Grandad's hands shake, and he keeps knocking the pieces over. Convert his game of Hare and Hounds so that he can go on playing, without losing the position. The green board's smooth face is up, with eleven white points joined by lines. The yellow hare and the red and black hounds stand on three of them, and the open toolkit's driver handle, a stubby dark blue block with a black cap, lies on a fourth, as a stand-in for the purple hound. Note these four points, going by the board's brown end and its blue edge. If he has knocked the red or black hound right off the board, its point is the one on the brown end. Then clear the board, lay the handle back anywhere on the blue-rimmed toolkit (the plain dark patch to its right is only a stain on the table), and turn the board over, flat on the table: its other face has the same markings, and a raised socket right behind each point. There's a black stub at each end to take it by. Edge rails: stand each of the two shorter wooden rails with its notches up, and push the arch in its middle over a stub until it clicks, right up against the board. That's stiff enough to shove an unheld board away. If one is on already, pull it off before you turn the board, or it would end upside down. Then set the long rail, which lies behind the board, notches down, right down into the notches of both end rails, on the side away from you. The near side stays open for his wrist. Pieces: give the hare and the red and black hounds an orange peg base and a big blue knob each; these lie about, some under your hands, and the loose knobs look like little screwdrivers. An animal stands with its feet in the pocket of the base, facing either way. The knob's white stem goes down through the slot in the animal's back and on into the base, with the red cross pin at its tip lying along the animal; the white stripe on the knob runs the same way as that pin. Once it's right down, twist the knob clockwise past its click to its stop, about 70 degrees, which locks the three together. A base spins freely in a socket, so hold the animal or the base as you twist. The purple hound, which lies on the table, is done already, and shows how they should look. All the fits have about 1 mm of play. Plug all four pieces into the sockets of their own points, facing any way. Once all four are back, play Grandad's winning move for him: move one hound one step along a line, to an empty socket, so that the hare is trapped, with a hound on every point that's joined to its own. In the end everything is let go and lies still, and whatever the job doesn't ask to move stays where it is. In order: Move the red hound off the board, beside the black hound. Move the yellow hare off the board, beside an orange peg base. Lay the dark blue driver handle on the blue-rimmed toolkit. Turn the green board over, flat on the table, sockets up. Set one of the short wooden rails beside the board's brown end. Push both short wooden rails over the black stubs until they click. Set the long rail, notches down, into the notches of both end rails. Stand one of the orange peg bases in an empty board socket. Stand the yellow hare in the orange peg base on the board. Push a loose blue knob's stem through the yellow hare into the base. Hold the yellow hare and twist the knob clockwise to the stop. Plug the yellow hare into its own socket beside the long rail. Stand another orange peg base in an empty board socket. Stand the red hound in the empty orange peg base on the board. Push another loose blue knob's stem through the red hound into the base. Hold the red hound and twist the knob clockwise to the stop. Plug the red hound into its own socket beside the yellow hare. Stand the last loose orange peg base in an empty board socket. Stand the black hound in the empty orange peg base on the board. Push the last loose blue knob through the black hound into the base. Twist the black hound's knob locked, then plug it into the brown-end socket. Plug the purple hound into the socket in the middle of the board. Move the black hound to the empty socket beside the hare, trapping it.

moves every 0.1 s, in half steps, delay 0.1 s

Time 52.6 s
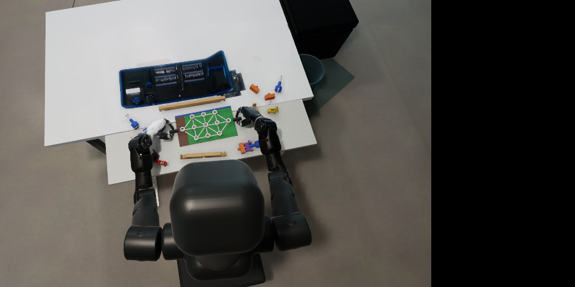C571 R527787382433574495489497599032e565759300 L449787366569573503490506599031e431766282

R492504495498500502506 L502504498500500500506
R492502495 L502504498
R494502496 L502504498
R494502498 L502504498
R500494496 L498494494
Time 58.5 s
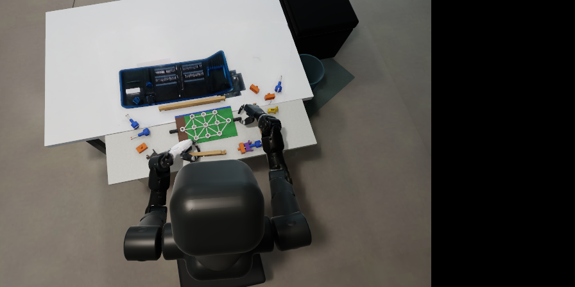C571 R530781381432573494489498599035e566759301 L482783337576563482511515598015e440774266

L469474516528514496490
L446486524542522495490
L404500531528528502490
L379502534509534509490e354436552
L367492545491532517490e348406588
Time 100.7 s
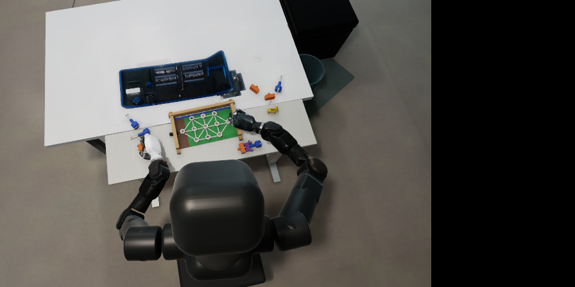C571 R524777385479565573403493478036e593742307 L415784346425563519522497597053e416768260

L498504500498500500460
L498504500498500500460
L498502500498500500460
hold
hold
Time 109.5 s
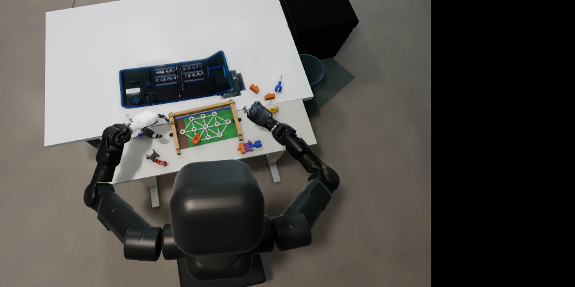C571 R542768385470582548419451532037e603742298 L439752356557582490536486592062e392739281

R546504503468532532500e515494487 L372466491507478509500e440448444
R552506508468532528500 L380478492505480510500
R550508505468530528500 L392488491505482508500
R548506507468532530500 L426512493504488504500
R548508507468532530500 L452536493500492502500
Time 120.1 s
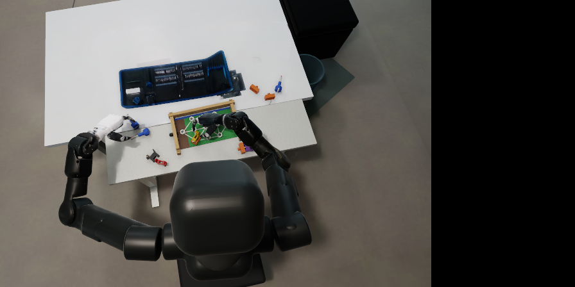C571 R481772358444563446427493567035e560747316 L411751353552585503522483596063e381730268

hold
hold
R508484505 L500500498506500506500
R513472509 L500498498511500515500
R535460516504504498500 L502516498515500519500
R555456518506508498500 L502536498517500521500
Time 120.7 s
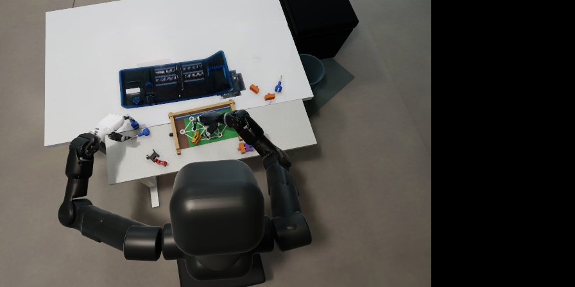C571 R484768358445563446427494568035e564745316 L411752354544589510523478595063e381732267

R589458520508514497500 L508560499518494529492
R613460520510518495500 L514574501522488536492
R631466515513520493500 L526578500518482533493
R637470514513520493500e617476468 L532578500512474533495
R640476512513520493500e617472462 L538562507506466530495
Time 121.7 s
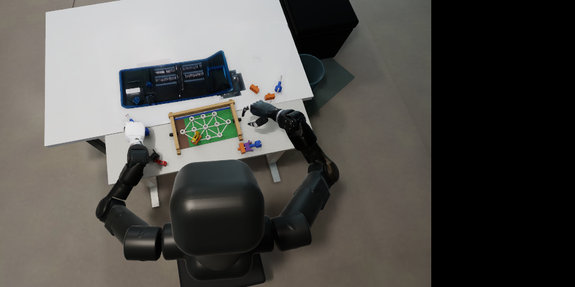C571 R537750365439575476447483583035e603736303 L413774359474594522491475596054e404756273

R642490506513522491500 L548510531483466513500
R642494506513524491500 L542516529483472511500e691550549
R632502503511522493500 L545530509488482493500e627528525
R622510500509518493500 L532518504495496492500
R586528498506514494500 L504500500
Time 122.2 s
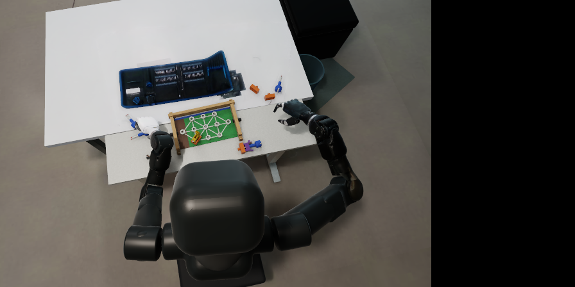C571 R568746367441580497461474588035e617731289 L421778363461592502470485594054e436766286

R556542498504510496500 Le532506498
R526534496 Le532506498
R508518497 L508504499
R500504500
hold
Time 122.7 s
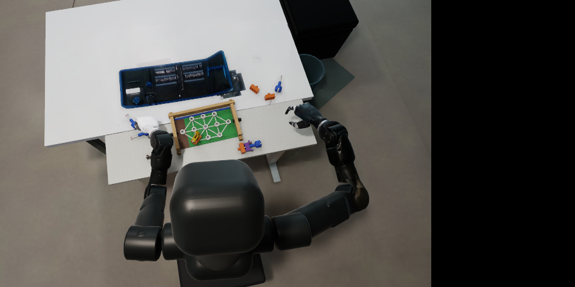C571 R579751367442582502465473590035e621731282 L420778363462592502469485594054e441766286

hold
L492520501498494504500
L486540505496490504500
L492544501494492502500
L496528498e543508493
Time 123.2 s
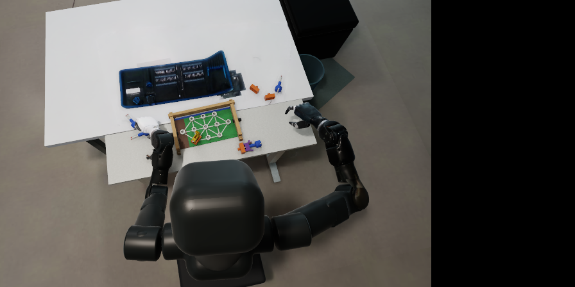C571 R579751367442582503465473590035e620731282 L419782364460592499466486593054e442767286

L498512500500500500491e548506495
L508510501498500494491
L502504500500500496460
L498500502500500500460
L498500502500500500474e520500503
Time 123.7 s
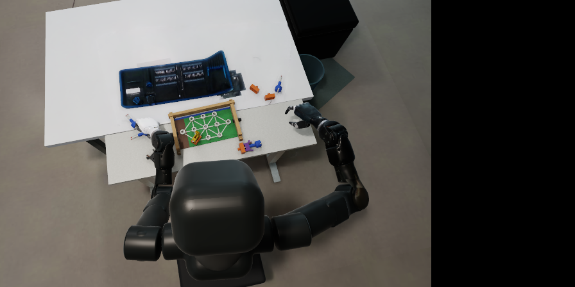C571 R579751367442582503465473590035e620731282 L418784364460592499465486593030e448767285

L498500502500500500474e520500503
L504502500500500498474
hold
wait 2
L502484496502502498490
L505470492502504494490
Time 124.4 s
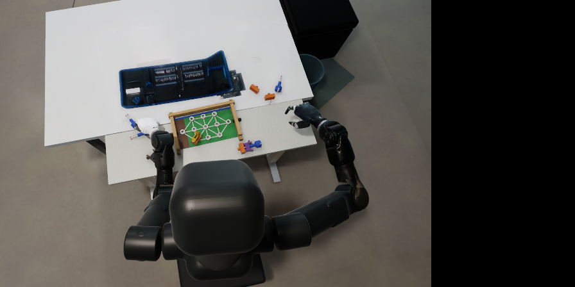C571 R579751367442582503465473590035e620731282 L418784364460592499466486593030e450768285

L511460483513514481490
L516458475520524469490e490518465
L514464465520528467490e479520456
L515472463518528467490
L518474465514532469490
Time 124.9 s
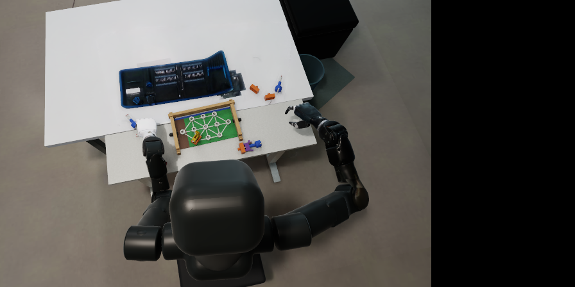C571 R579751367442582503465473590035e620731282 L426775361486597518482479596030e447770280

L520474467512532469490e428506463
L526470474508532470490e416498472
L524470474504534474490
L535466480500536472490
L539464487496534470490e433478509
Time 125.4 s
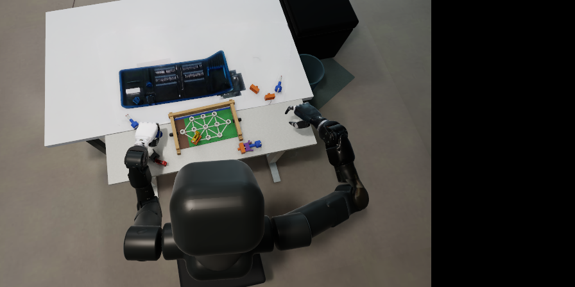C571 R579751367442582503465473590035e620731282 L439766354529593523509473596030e432769275

L547458493492534469490e432468521
L546460495486534473490
L560456500484534471490
L568452505480532469490
L570452509476528468490e466452556
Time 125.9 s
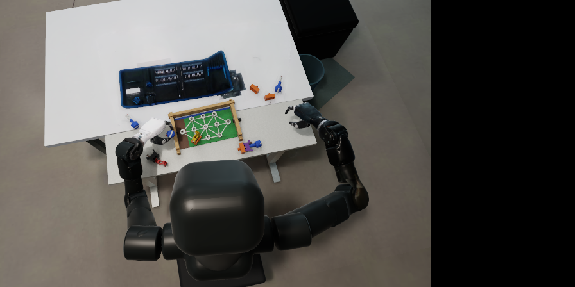C571 R579751367442582503465473590035e620731282 L455757352558581501530477593030e422763281

L569452513474526468490
L571454517472522470490
L575454519470518468490e514464559
L567474517476514474490
L551496518481508481490
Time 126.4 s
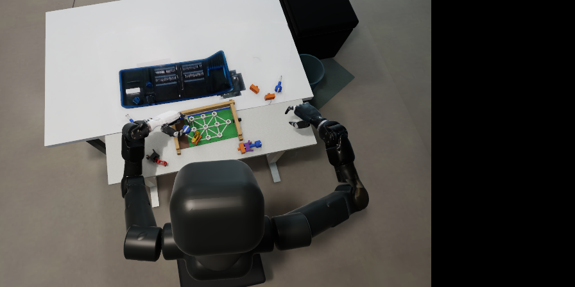C571 R579751367442582503465473590035e620731282 L472747354576558470544489589030e420755294

L531502510491504487490
L514502503e492494501
Le482492499
L494504502
L494500502
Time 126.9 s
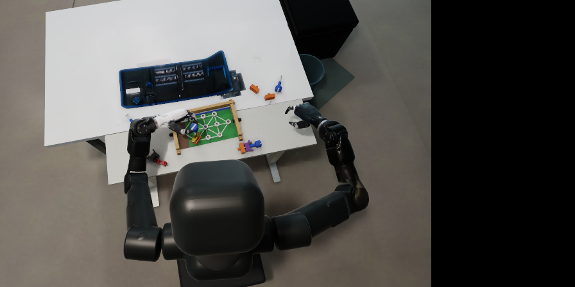C571 R579751367442582503465473590035e620731282 L478747355579549464546492588030e423754297

hold
hold
L496502498497494508490
L494502496495490512490
L496510498497494508490
L498518500e465488492
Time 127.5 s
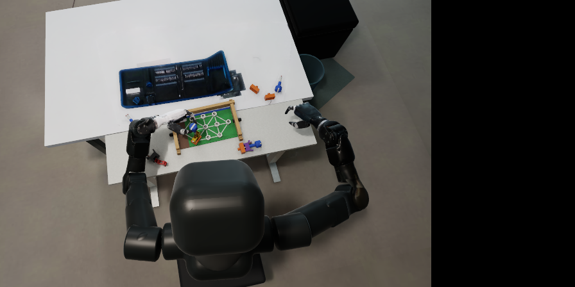C571 R579751367442582503465473590035e620731282 L478747355579552466542495590030e421753296

L500524500e459484491
L490530499
L492518499
L498508498
hold
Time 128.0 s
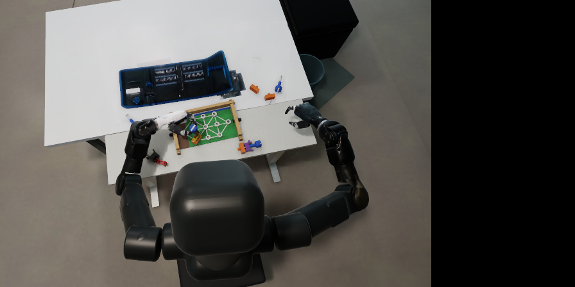C571 R579751367442582503465473590035e620731282 L477750355578553466542496591030e416752295

hold
hold
L502500500498498502490
L504500500498494504490
L502510498
L500518496e479494490
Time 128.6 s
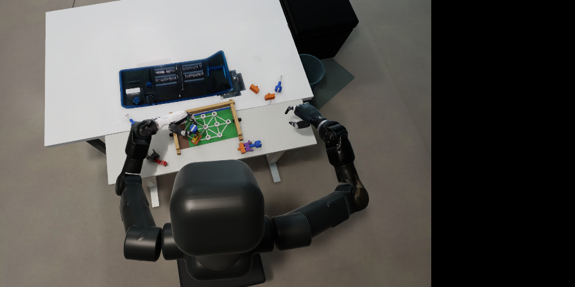C571 R579751367442582503465473590035e620731282 L478751355578553468540497592030e416752294

L498520498e476490494
L494516502
L496508506
L500506504
L502508502
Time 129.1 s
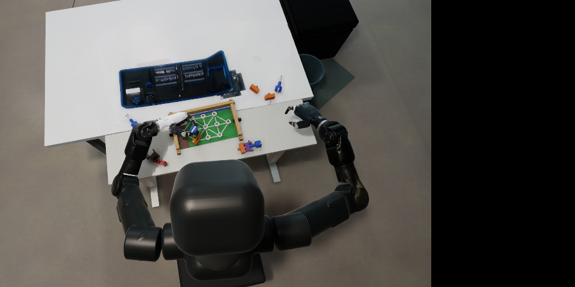C571 R579751367442582503465473590035e620731282 L478754355578554468540497592030e413751293

L502510500
L500508498e490494499
L500506498e488492499
L496504500
hold
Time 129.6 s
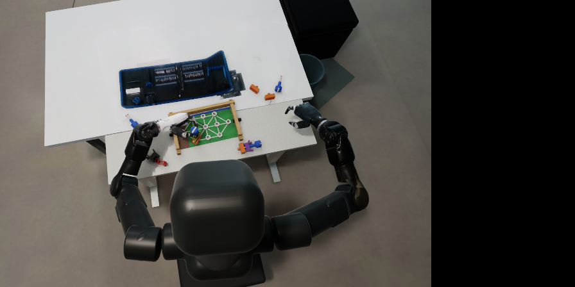C571 R579751367442582503465473590035e620731282 L478756355578554468540497592030e412751293

hold
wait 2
L500508500
L500518500
L502524498
L502528496
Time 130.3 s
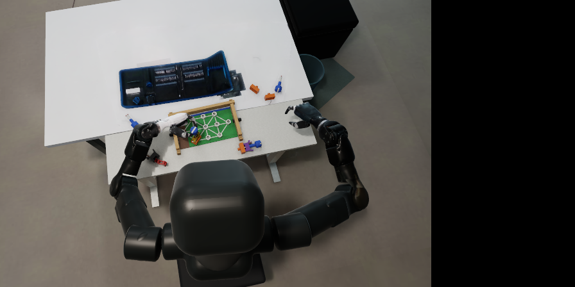C571 R579751367442582503465473590035e620731282 L477757355578554468540497592030e412751293

L500526498
L500524500
L500520500
L500520500
L500514500
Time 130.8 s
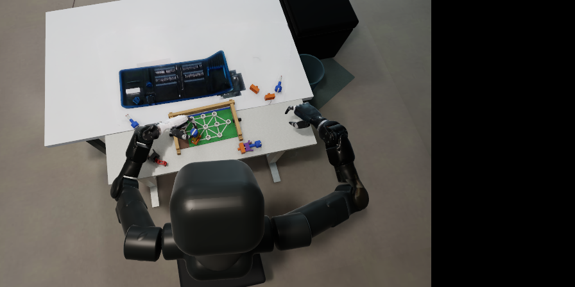C571 R579751367442582503465473590035e620731282 L477762355578554468540497592030e413752291

L500510500
L500506500
hold
hold
hold
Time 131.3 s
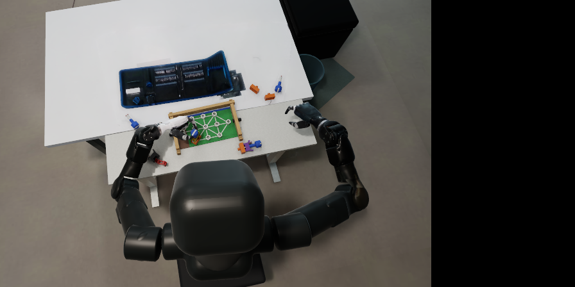C571 R579751367442582503465473590035e620731283 L477763355578554468540497592030e413753291

hold
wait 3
R496484500498500502500
R490466499
R462468497494494506500
R438472498491490507500
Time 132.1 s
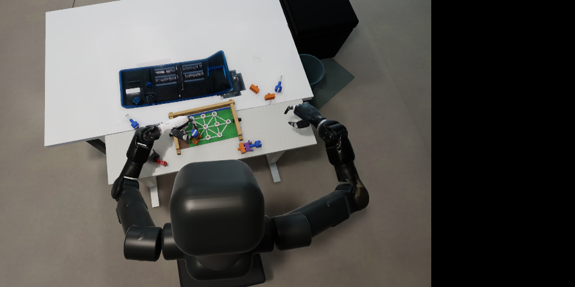C571 R576748366441580500465474590035e619731285 L478763355578554468540497592030e413753290

R408486498487486513500
R382498494485484517500
R366508495481482519500
R360514494481480521500
R358518494481482521500
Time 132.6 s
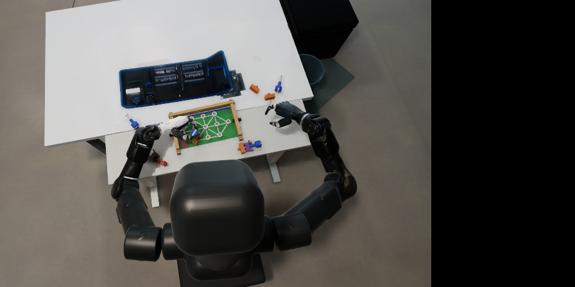C571 R554749365433572483458482589036e611735294 L478763355578554468540497592030e413753290

R358522492479482521500
R356522490480480523505
R356522492480482523505
R358528490481482521500
R358530488481482521500
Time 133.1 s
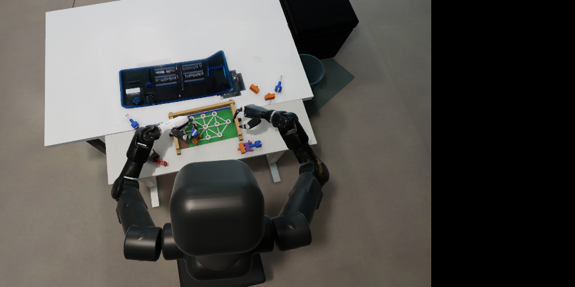C571 R519757363426554460448491585037e590744306 L478763355578554468540497592030e413753290

R359530486481482521500
R359532484481482521500
R367534481481484521500
R377536479483484519500
R409540476489490511500
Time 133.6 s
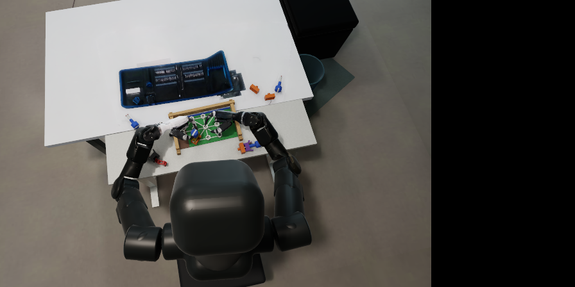C571 R492766361425536444439495579037e570749312 L478763355578554468540497592030e413753290

R436540473494494506500
R467524482496496504500
R488510493
hold
hold
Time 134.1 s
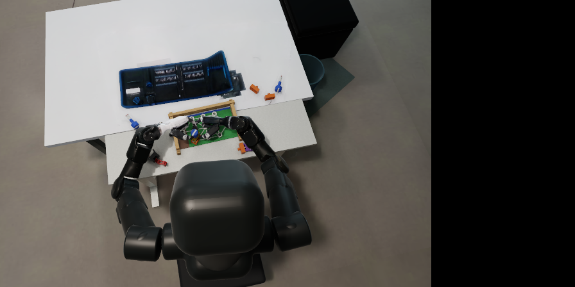C571 R480772357426530439436496576037e560751312 L478763355578554468540497592030e413753290

hold
R497516492
R491532483
R491532481
R491524483
R492510493500500500486
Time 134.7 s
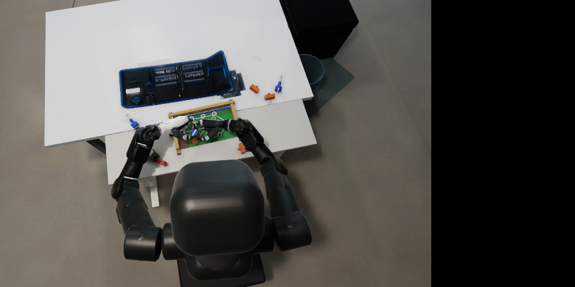C571 R479776355426530440436495577037e559753310 L478763355578554468540497592030e413753291

R494502500500500500486
R496500502500500500468
R496498504502500500474
R496498502502500500489
R498500500500500500489
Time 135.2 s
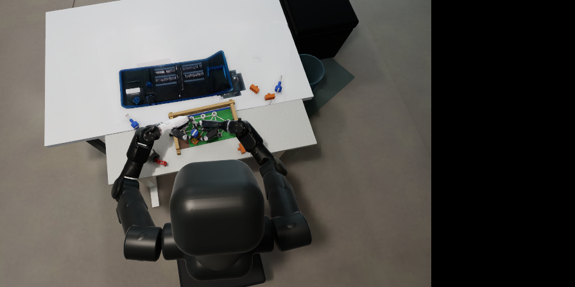C571 R479777355426530440436495577015e558753309 L478763355578554468540497592031e413753291

R498500500500500500489
hold
L500498500500500500531
L500498500500500500531
L500498500500500500521
L502498500500500500506
hold
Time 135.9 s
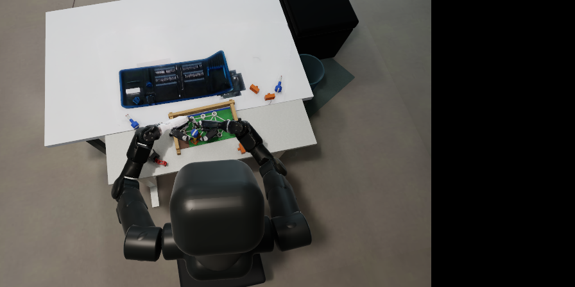C571 R479777355426530440436495577015e558753309 L478763355578554468540497592050e413753290

hold
hold
L498498502500478500500
L498494504500454500500
L500496494502448498500
L505500486502450496500
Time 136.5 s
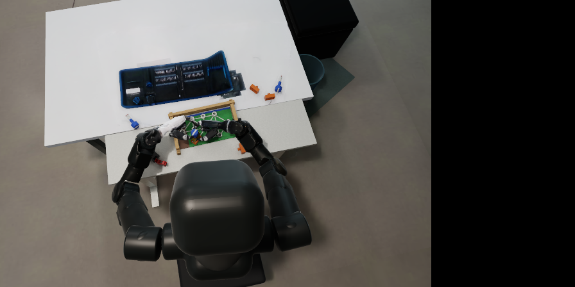C571 R478777355426530440436495577015e558753309 L474763358579560491514496599050e421759285

L523496484499446482500
L527494484497448482500
L523494486499448486500
L523494490501448488500e675500456
L523496490499472490460e610494472
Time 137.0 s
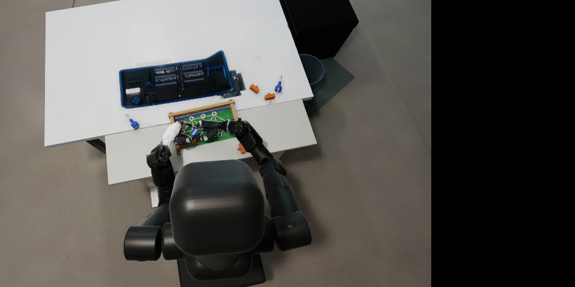C571 R478777355426530440436495577015e558753309 L474764356576557530465496594050e458772274

L523496492499494490460
L502498498502500498470
L498498500502500500474
L498498500500500500474
L498498500500500500474
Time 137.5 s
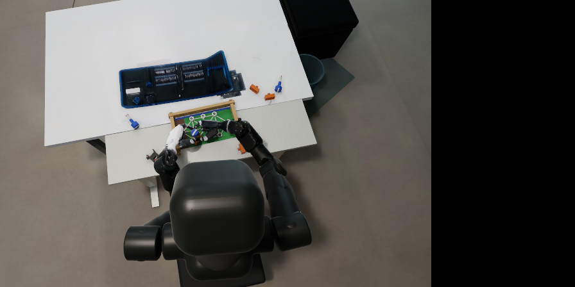C571 R478777355426530440436495577015e558753310 L477763355578554532463498593031e466771272

R500500498500496500490 L500500500500520500490
R500500498498492500490 L500504500500538500490
R500500498498492500490 L498504502500548500490
R500498500500492500490 L494504504498548502490
R500500500500492500490 L494504504498546504490
R500498500500492500490 L496502506500546504490
